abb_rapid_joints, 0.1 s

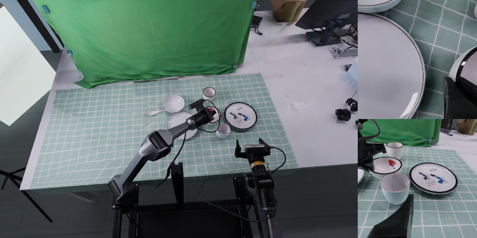R joints -2 1 -1 -12 19 3, 173 -306 142, 95 -5 -32, -2 -100 8, 99. L joints -58 136 -118 27 60 -85, 372 -115 55, 47 -5 -88, 27 -94 20, 8. Camera -194 25 1022, 51 -1 -86, -6 -100 -2
T_ROB_R: MoveAbsJ [-1.5,0.6,-0.7,-11.9,18.5,3.4], vmax, fine, tool0;
T_ROB_R: g_MoveTo 98.6;
T_ROB_L: MoveAbsJ [-58.0,136.0,-118.3,27.0,60.1,-85.2], vmax, fine, tool0;
T_ROB_L: g_MoveTo 7.8;

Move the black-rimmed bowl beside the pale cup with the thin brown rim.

T_ROB_L: MoveAbsJ [-58.0,136.4,-117.1,27.3,58.4,-85.6], vmax, fine, tool0;
T_ROB_L: g_MoveTo 0.0;
